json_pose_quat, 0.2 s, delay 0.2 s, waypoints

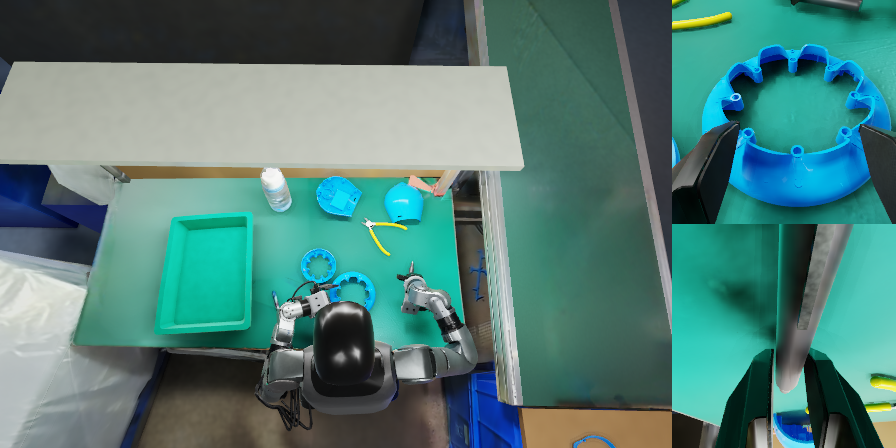R 246 -214 18, 45 -7 -89, 23 97 4, 14. L 184 15 32, 26 -89 -37, -96 -27 -4, 69. Camera 30 23 1143, 34 0 -94, -3 -100 -1
{"right": {"position": [0.246, -0.214, 0.018], "rotation": [0.232, 0.117, 0.966, -0.009], "gripper": 0.014}, "left": {"position": [0.184, 0.015, 0.032], "rotation": [0.328, 0.652, -0.508, 0.458], "gripper": 0.069}}

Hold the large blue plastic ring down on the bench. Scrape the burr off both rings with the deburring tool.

{"right": {"position": [0.243, -0.188, 0.067], "rotation": [0.108, 0.304, 0.939, 0.116], "gripper": 0.000}, "left": {"position": [0.185, 0.019, 0.023], "rotation": [0.324, 0.671, -0.500, 0.442], "gripper": 0.068}}
